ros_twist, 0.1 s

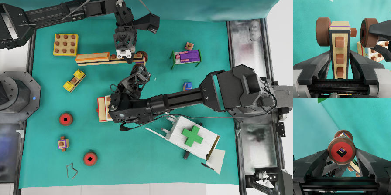R 73 -15 145, 77 -29 -57, -34 56 -75, 51. L 135 14 129, -47 -17 -87, -88 8 46, 31. Camera -145 -12 826, 18 -5 -98, 0 -100 5

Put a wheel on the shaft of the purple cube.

right_twist: {linear: {x: 0.005, y: 0.000, z: -0.003}, angular: {x: 0.00, y: 0.00, z: 0.00}}
right_gripper: {position: 0.009}
left_twist: {linear: {x: 0.000, y: 0.000, z: 0.000}, angular: {x: 0.00, y: 0.00, z: 0.00}}
left_gripper: {position: 0.000}
